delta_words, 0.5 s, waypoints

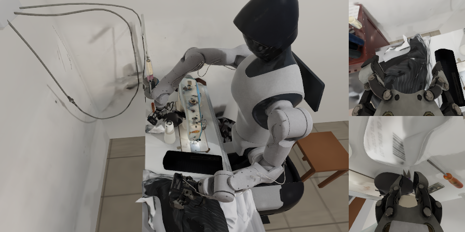R -91 1077 909, 3 100 4, -72 -1 69, 27. L -8 883 319, -79 59 14, 18 1 98, 121. Camera 1108, -1 75 66, 100 1 0

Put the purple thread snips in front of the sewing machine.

R right 5 down 10 near 2 ccw 4 close 1
